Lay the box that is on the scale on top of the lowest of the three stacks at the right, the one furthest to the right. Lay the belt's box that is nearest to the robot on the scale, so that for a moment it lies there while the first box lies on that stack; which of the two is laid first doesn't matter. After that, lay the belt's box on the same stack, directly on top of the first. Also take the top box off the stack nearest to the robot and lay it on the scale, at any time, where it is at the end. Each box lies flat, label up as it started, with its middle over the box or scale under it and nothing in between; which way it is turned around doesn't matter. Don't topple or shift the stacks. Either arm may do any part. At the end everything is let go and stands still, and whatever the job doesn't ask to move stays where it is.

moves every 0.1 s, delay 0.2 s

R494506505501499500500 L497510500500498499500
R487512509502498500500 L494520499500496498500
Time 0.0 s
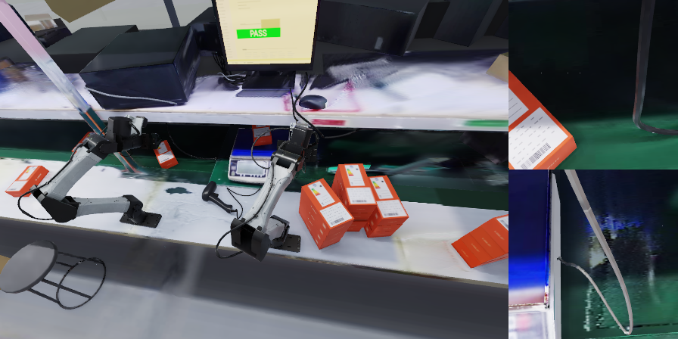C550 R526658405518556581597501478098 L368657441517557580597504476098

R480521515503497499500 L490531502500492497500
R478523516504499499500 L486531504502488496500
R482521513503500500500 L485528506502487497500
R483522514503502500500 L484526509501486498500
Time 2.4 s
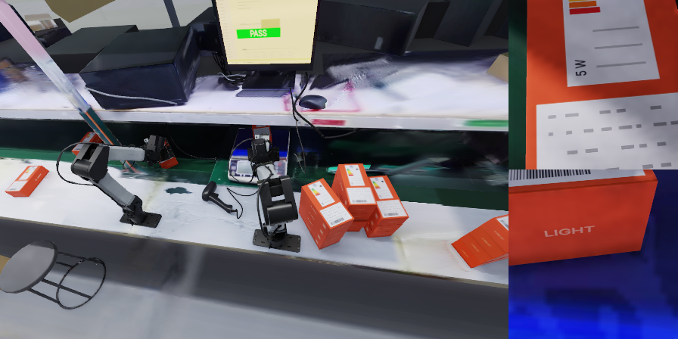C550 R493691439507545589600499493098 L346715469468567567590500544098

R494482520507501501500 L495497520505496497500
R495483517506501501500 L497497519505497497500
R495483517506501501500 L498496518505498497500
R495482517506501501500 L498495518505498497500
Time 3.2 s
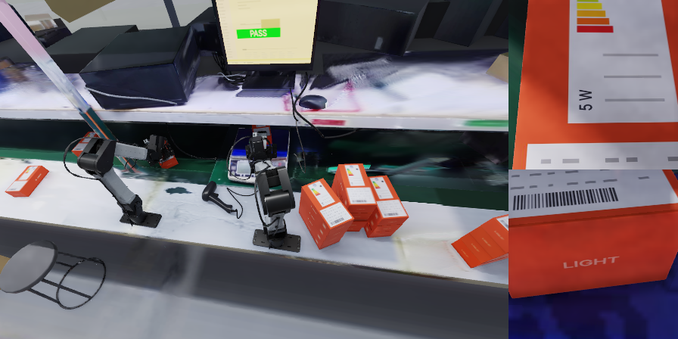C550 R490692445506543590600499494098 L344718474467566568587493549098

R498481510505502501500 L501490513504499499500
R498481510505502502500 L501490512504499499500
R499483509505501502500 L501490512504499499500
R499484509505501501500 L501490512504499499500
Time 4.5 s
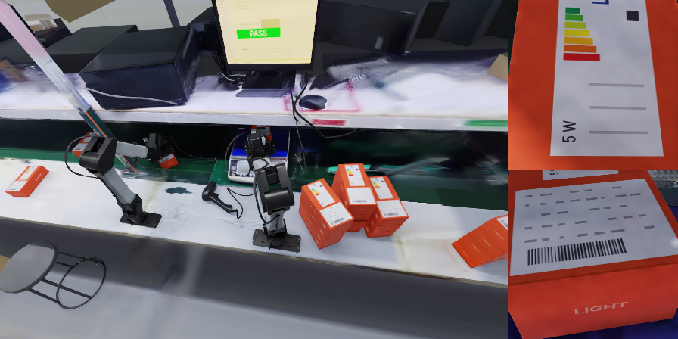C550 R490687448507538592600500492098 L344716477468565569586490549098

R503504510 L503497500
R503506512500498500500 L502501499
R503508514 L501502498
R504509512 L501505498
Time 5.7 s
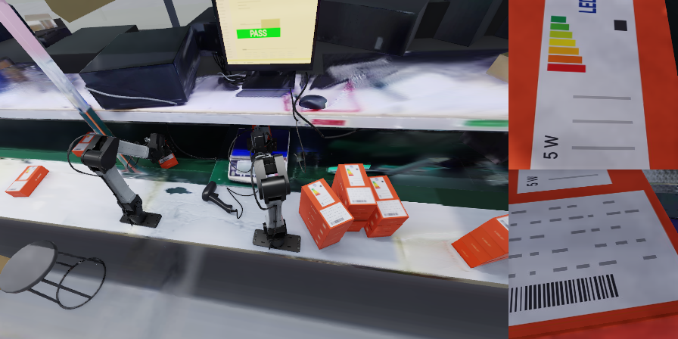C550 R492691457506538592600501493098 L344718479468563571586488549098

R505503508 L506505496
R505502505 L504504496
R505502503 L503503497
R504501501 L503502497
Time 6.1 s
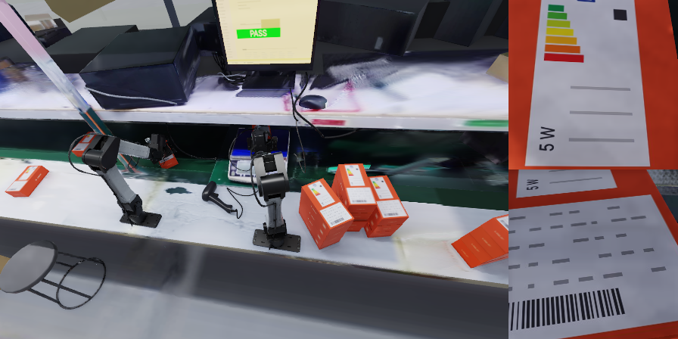C550 R492692459505538592600501494098 L345719479469564570586488549098

R504501501 L503502497
R505501501 L503501497
R505501501 L503501498
R503501501 L502501498
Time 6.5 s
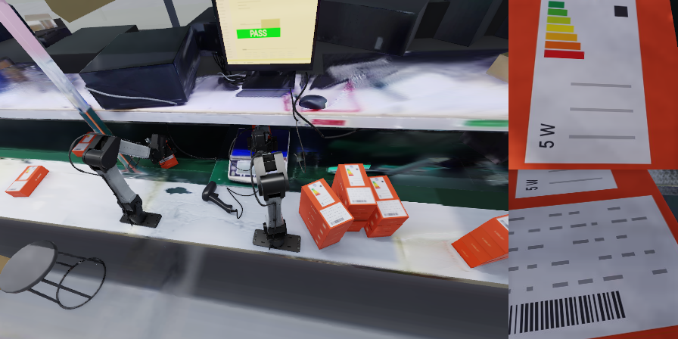C550 R492692459505538592600501494098 L345719479468564570586489550098

R503501501
R503501500
R502501500
hold
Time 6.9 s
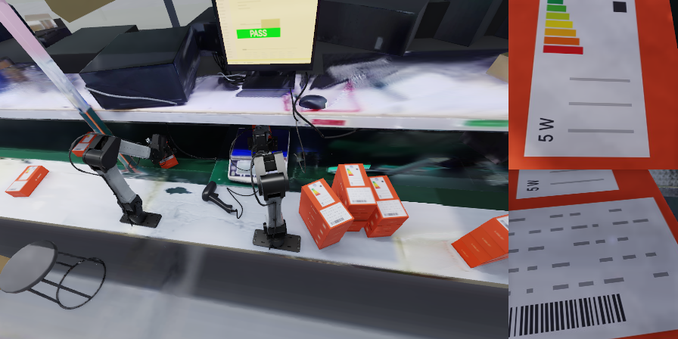C550 R493692459504538592600500495098 L346719478468564570586490549098

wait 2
R500502504499496500500 L500504499499500502500
R500502507499492499500 L500506499498500504500
R498503512500490499500 L500510499496500506500
R495503515500488500500 L499512500496500507500
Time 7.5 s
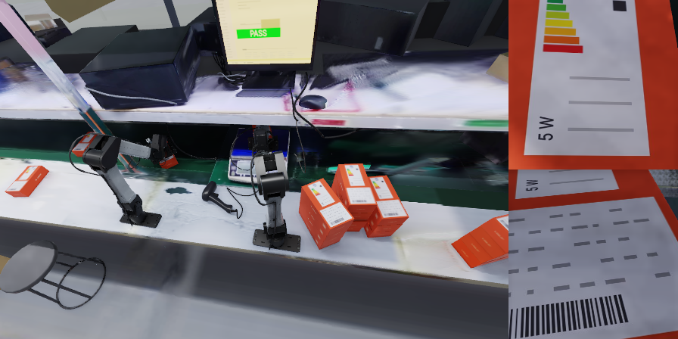C550 R494692461502538592600500498098 L346720478466564569586492550098

R492503515500490500500 L498509502497500507500
R491501513500492500500 L497506502498500506500
R491500511500494500500 L496502503500500504500
R492499507501495501500 L496499503501500503500
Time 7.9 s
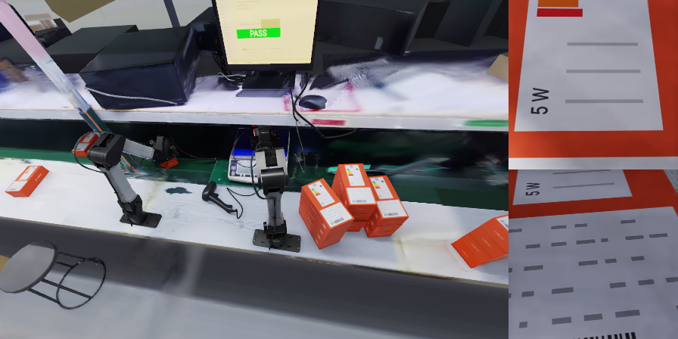C550 R494694465496539592600499504098 L346725477464566566587498550098

R491500506500495501500 L495499503501500503500
R490501506500496501500 L495500502501500503500
R489500507500496501500 L494502502
R489501506500496501500 L494503501
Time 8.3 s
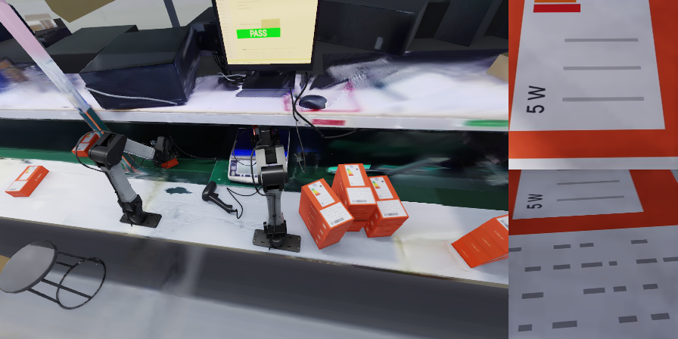C550 R494694468494539592600499506098 L346725478463565566587499550098

R489500504500496501500 L494503500
R489500502500497501500 L494503499
R490499500500497501500 L494503499
R490499500500497501500 L495503499
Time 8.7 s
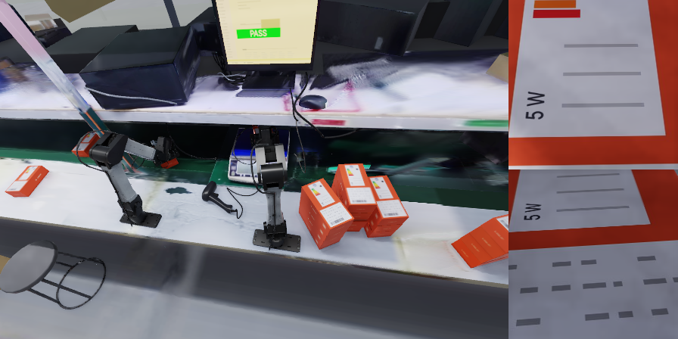C550 R494695469494539592600499507098 L346725478463564567587498549098

R490499500500497501500 L496503498
R490499500500497501500 L496503497
R492499500 L496503497
R493500499 L497503497
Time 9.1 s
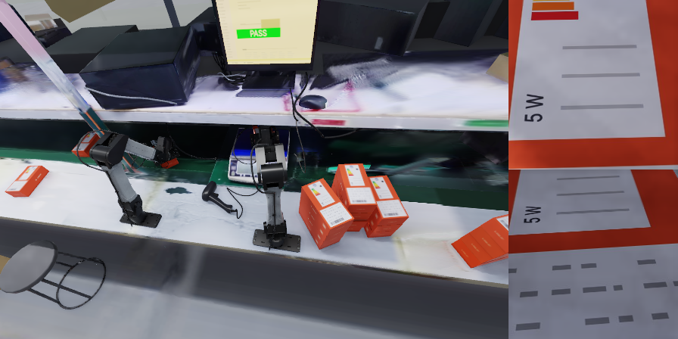C550 R494694470494538592600499507098 L346725479463563568587499549098

R494500499 L498502498
R496501499 L498501499
R496501499 L499501499
R497501499
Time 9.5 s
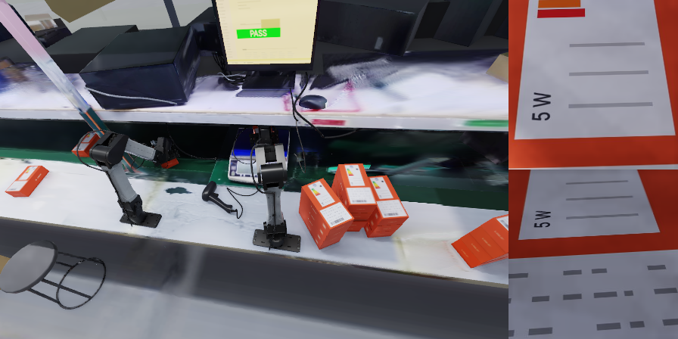C550 R493694470493538592600500508098 L345725478463564567587500549098

R497501499
hold
hold
hold
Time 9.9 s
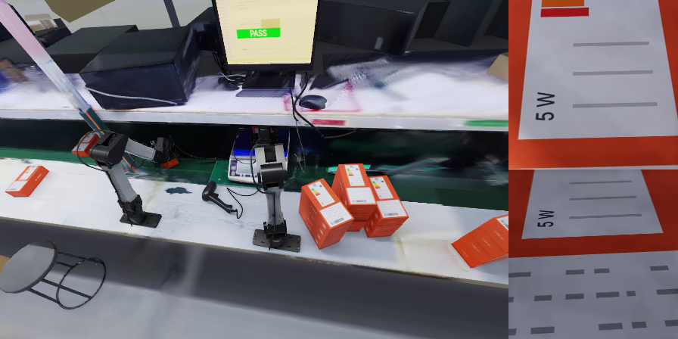C550 R492694470492538592600500508098 L345726478462564567587500549098

hold
R499500500500499500460 L500500499500499500460
R499500500500499500460 L500500499500499500460
R500500500500500500460 L500499500500499500460
R500499500500500500460 L500499500500499500460
R499493495502499500460 L500495501501500501460
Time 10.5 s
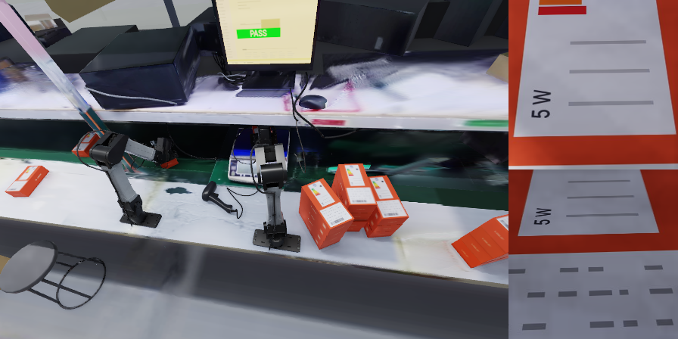C550 R492694470492538592600500509087 L345726478462564567587500549087

R498487490505499501460 L500492503501501501460
R496483481505498501490 L500485505502502502490
R495480472506497501490 L500478508504504503490
R495475465506497501490 L503465513504508503490
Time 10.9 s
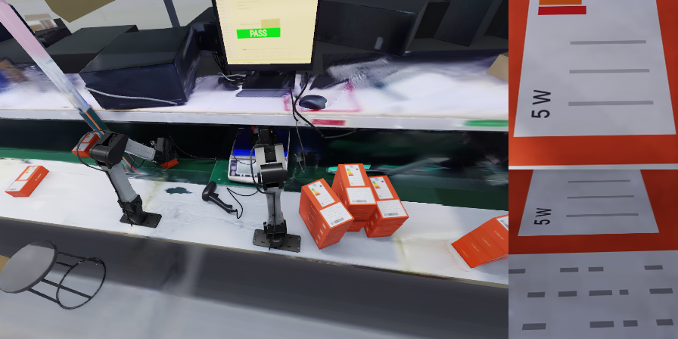C550 R491694467490538592599500511087 L345726478462564567587500549087

R497471463507498501490 L504454518505512502490
R498467460507499501490 L508447520507514500490
R499465458508499500490 L511443521509515500490
R501469468507500500490 L511447520510513499490
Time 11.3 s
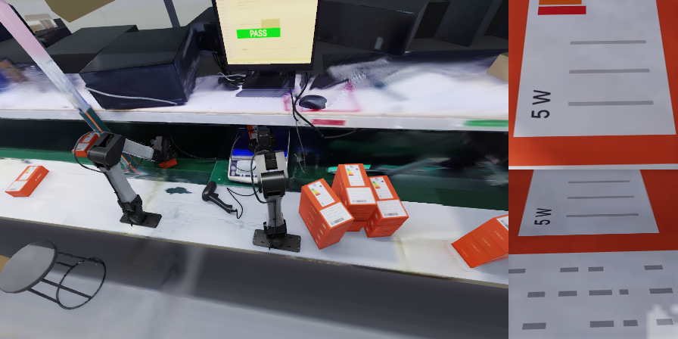C550 R488692457485538591599501516087 L345723478466566567591505542087

R502471468507501500490 L513448515510513499490
R502475464506501500490 L514448509510514498490
R503479471505502500490 L512452509510511498490
R504475471507503500490 L514457499510512498490
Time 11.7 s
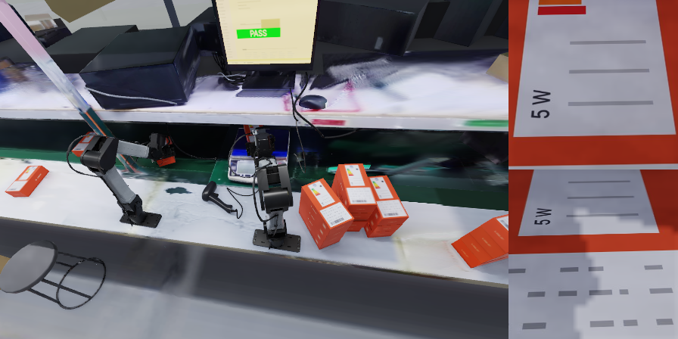C550 R485687445482537591598501519087 L348716478474566570595505530086

R505475467506503500490 L515465486508513498490
R507481472505504500490 L513471487507511498490
R508476473507505500490 L515473482507511498490
R509477469506506500490 L518476476507512498490
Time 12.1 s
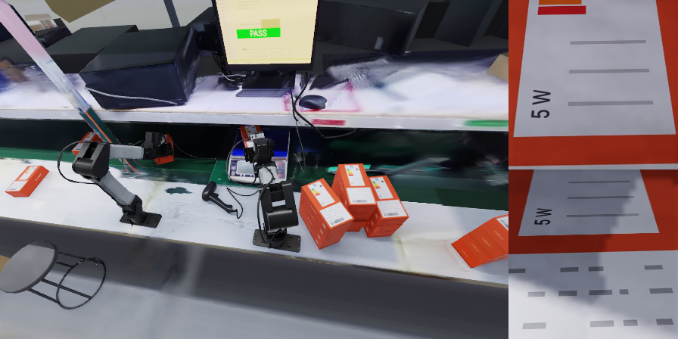C550 R483682434479535591597501522087 L349710472482564574598503521086

R510482472505506500490 L516479479507510498490
R512477472506507500490 L515478481508509498490
R513476469504508500490 L514479480508509498490
R513476466503507500490 L514480477508509498490
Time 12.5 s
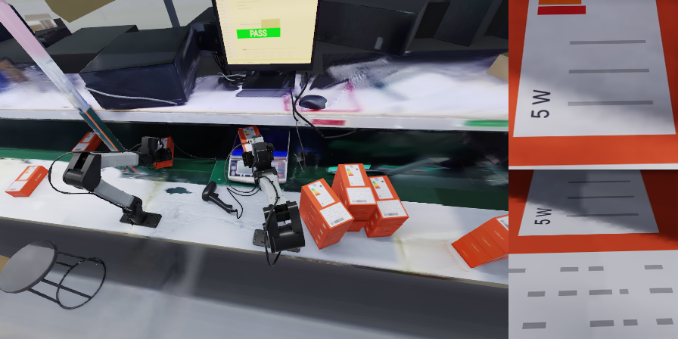C550 R482679424479537591597501523087 L352709463488564576599503513087

R514469467505507500490 L514480475508509498490
R515465468504507500490 L515482473507509498490
R514462476505507500490 L513483477507508498490
R515448479507506501490 L512482478508507497490
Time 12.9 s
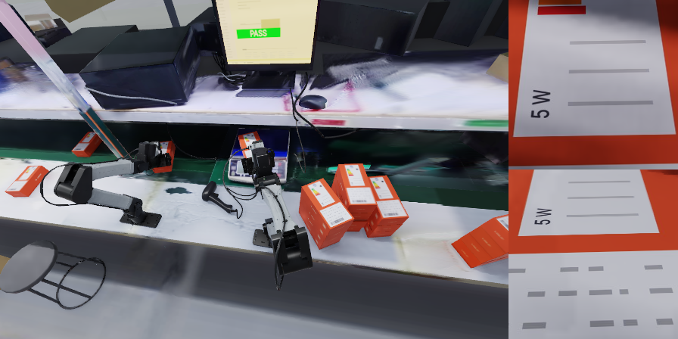C550 R483678410480545587597501522087 L355709451494564577600503505087

R517444477506506501490 L512482476508507497490
R516450480506505500490 L510482480507505497490
R516449480505504500490 L510481481507505496490
R518449477502504499490 L510481478507505496490
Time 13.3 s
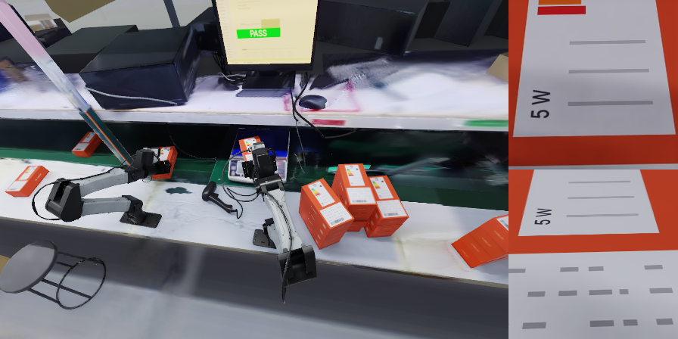C550 R485670403480548586597501522087 L357709442500564577600503497087

R517454480502503499490 L509482481507504496490
R516452482503503499490 L510479481508505495490
R518455479500504497490 L511479477507505495490
R514464486501503497490 L509480484507503495490
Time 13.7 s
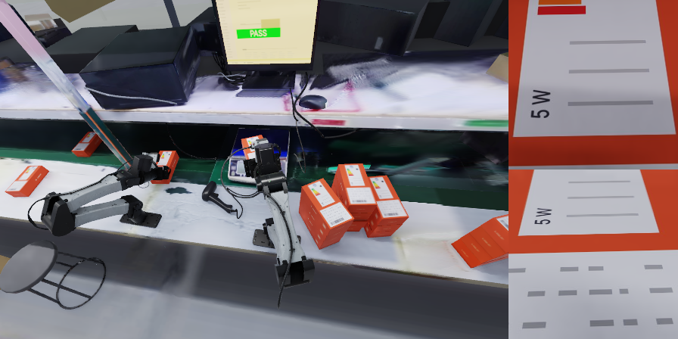C550 R489659393482555581598503519087 L360707432507564577599504488087

R516464487503506497490 L512477487507503494490
R520467483500508497490 L513475484506503495490
R526469481500513497490 L521469484507505493490
R528468484503516497490 L528457490510503490490
